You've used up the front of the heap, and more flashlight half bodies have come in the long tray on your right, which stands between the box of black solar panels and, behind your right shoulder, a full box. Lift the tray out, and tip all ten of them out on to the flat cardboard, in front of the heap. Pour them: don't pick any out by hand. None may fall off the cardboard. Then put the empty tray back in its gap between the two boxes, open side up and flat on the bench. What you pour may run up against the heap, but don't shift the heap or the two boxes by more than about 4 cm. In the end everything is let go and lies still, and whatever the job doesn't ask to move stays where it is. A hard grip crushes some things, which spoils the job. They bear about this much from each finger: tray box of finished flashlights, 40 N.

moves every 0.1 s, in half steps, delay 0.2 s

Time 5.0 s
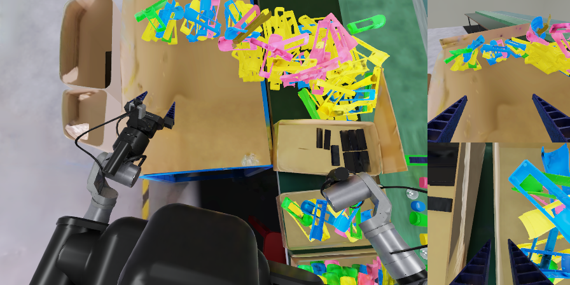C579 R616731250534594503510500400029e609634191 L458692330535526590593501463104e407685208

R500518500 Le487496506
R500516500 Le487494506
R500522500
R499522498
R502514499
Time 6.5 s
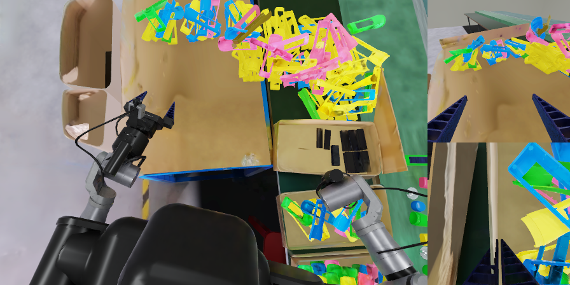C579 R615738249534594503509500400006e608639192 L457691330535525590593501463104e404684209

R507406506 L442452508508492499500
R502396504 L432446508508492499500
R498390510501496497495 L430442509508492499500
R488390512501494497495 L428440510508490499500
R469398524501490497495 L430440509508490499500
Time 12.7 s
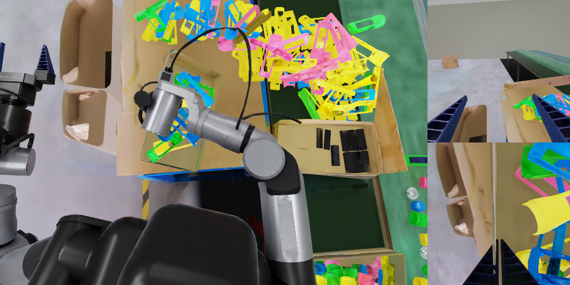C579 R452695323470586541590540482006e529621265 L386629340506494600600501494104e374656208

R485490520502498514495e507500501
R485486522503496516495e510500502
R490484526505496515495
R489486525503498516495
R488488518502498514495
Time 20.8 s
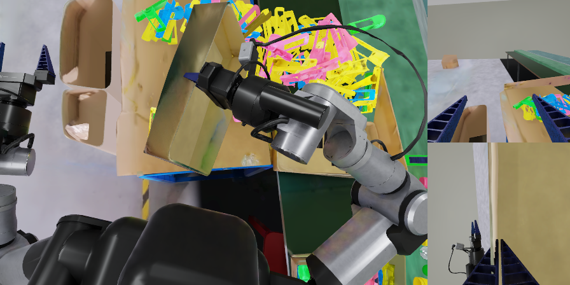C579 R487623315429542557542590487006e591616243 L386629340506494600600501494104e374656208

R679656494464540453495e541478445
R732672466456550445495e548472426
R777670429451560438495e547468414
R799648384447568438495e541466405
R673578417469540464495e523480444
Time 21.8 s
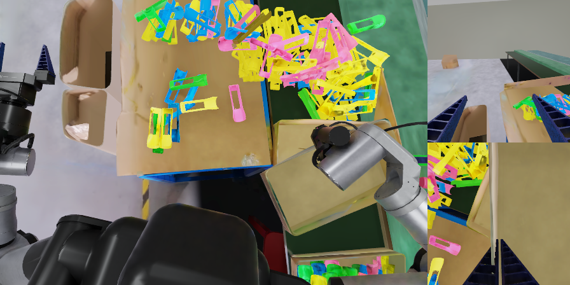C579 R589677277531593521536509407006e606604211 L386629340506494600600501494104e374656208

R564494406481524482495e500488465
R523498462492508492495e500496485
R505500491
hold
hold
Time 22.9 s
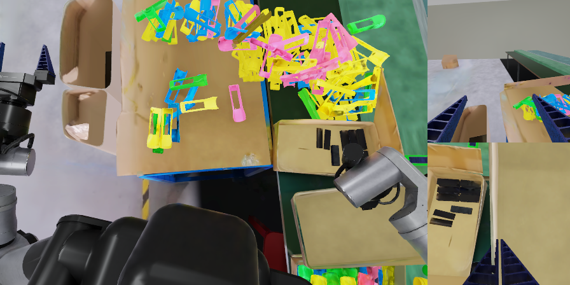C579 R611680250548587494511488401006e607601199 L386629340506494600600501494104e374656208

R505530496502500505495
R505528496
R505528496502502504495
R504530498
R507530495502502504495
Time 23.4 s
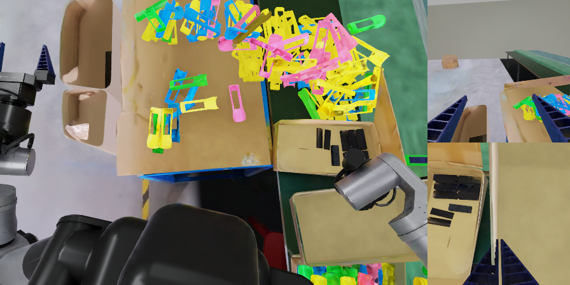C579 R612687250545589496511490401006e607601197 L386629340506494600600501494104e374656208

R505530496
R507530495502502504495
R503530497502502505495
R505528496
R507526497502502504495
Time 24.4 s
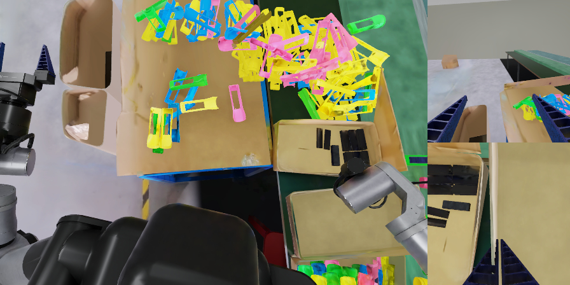C579 R614701250539592500510496401006e608603197 L386629340506494600600501494104e374656208

R502528495
R503528497501502502495
R503530497
R503530497501500502495
R501530497
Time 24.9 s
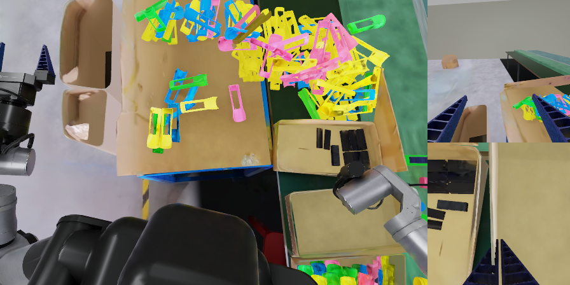C579 R615709250536593501509498400006e608605197 L386629340506494600600501494104e374656208

R503532497499502503495
R501532497
R503528497501500502495
R501528497
R500530496
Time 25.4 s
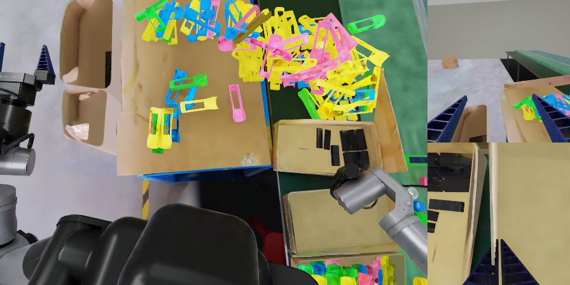C579 R616716250535594502509498400006e609608200 L386629340506494600600501494104e374656208

R499530498
R501530497
R501530497
R500532496
R500528496
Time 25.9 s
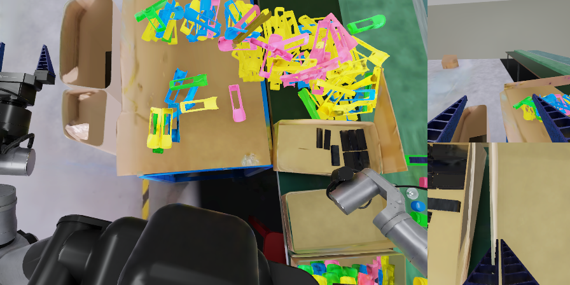C579 R616723250534594502509499400006e609612202 L386629340506494600600501494104e374656208

R501528497
R499530498
R499530498
R500530496
R503520497
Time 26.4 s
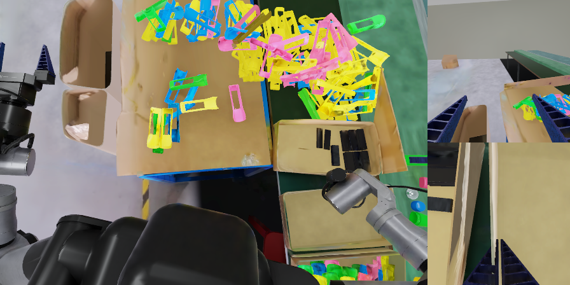C579 R616731250534594502509499400006e609616205 L386629340506494600600501494104e374656208

R500522496
R502526499503502501495
R498520496
R502512495
R499514498
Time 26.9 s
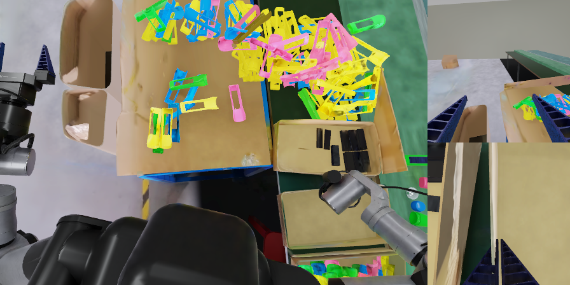C579 R616736250534594503509500400006e609619206 L386629340506494600600501494104e374656208

R501512497
R501510497
R501506497500500500523
R501504497500500500523
R498502496500500500517
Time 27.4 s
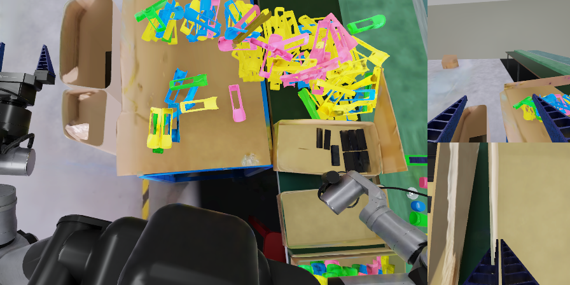C579 R616739250534594503509500400009e609621207 L386629340506494600600501494104e374656208

hold
R498502496
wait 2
R499480498
R500460500
R500430504
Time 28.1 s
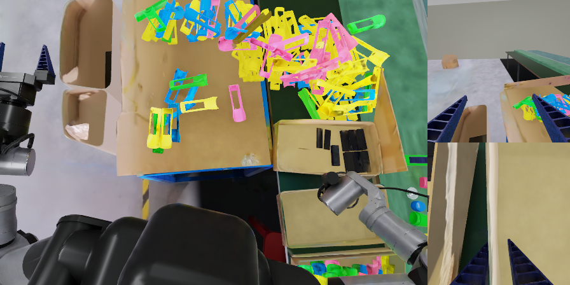C579 R616738249534594503509500400028e609620206 L386629340506494600600501494104e374656208

R498410505
R499402507
R497402508
R499412507
R500422509
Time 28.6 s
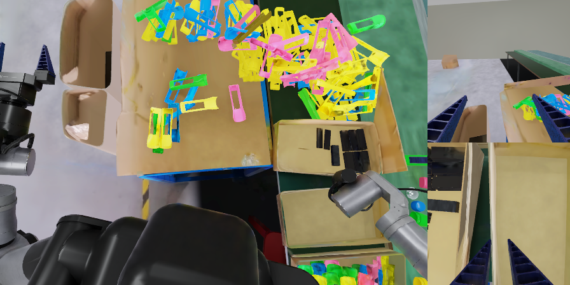C579 R616719248534594502508500400028e609609199 L386629340506494600600501494104e374656208

R498456505
R500486504
R498500501
hold
hold
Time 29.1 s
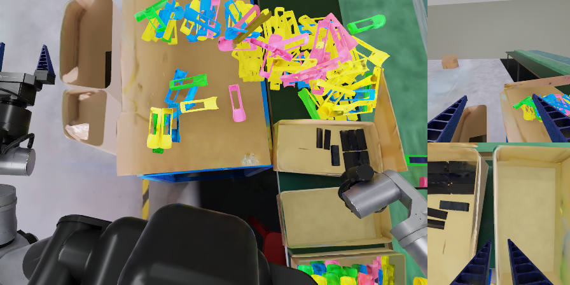C579 R616707249534594503508500400028e607603194 L386629340506494600600501494104e374656208

hold
hold
hold
hold
hold
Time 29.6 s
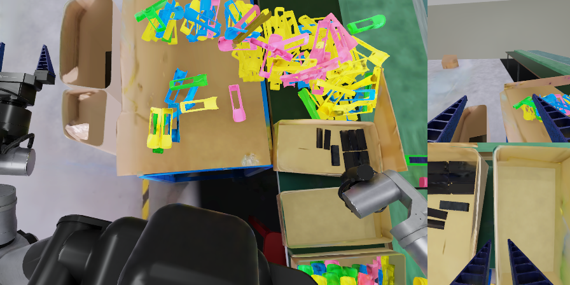C579 R616707249534594503508500400028e607603194 L386629340506494600600501494104e374656208

hold
hold
hold
hold
hold
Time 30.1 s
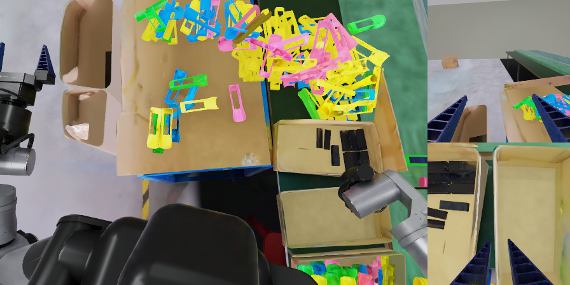C579 R616707249534594503509500400028e607603194 L386629340506494600600501494104e374656208

done
